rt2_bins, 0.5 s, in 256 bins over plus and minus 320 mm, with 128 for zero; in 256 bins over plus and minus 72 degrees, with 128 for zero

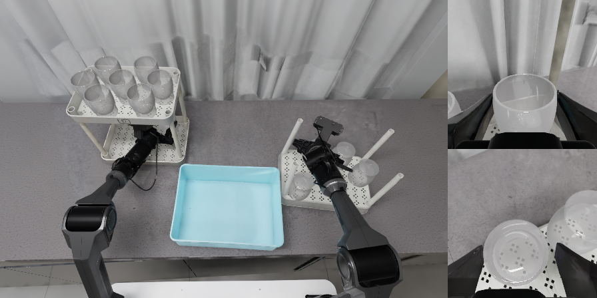R 447 -325 100, 55 -35 -76, -53 -85 0, 81. L 597 192 81, 89 -44 -14, -43 -90 5, 69. Camera 1 -8 852, 52 -1 -85, -2 -100 0

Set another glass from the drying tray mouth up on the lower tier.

0 128 128 128 128 128 128 121 129 126 118 128 127 127 40
